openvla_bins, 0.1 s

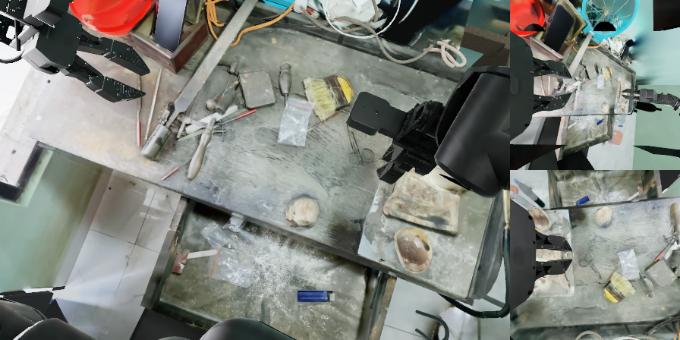R 252 -8 778, -2 22 98, 42 -88 21, 21. L -202 -152 709, 66 25 70, -13 97 -22, 37. Camera 828, 0 -23 -97

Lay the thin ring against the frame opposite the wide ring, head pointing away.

139 128 128 129 128 125 34 128 128 128 128 128 128 90
